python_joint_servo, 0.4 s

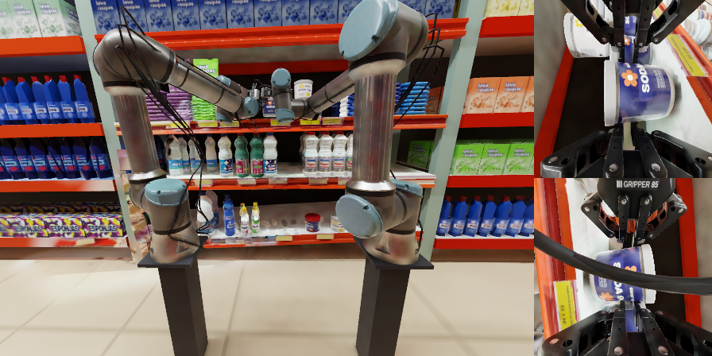R joints 122 -87 105 -185 -122 103, 548 -19 403, 98 -2 -19, 19 -10 98, 16. L joints 52 -93 110 -185 -84 -92, 600 87 407, 83 -51 -21, -18 10 -98, 15. Camera -559 14 277, 97 4 -25, 4 -100 -2
right.servo_j([2.128, -1.514, 1.828, -3.230, -2.137, 1.795])
right.gripper.move(0.016)
left.servo_j([0.912, -1.617, 1.917, -3.231, -1.465, -1.601])
left.gripper.move(0.015)

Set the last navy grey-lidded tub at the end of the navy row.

right.servo_j([2.108, -1.485, 1.800, -3.236, -2.110, 1.787])
right.gripper.move(0.015)
left.servo_j([0.937, -1.576, 1.881, -3.239, -1.499, -1.595])
